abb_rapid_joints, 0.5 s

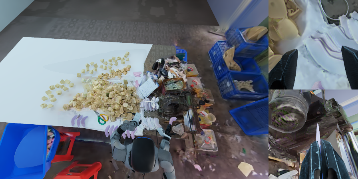R joints 32 -19 19 -55 -55 41 -4, 220 -234 201, 94 -32 -12, -5 -47 88, 1. L joints -32 26 -25 -23 -101 68 74, 268 27 100, 52 -29 -80, -38 -92 9, 49. Camera 56 53 1109, 46 3 -89, 8 -100 0
T_ROB_R: MoveAbsJ [32.2,-19.3,19.0,-54.9,-55.0,41.1,-3.6], vmax, fine, tool0;
T_ROB_R: g_MoveTo 1.1;
T_ROB_L: MoveAbsJ [-31.6,25.9,-24.8,-22.7,-100.9,68.0,73.6], vmax, fine, tool0;
T_ROB_L: g_MoveTo 48.5;

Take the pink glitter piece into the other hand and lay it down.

T_ROB_R: MoveAbsJ [38.6,-14.7,9.8,-53.3,-25.3,23.9,-6.1], vmax, fine, tool0;
T_ROB_R: g_MoveTo 0.0;
T_ROB_L: MoveAbsJ [-26.6,28.9,-25.3,-27.8,-99.0,70.4,70.7], vmax, fine, tool0;
T_ROB_L: g_MoveTo 49.2;
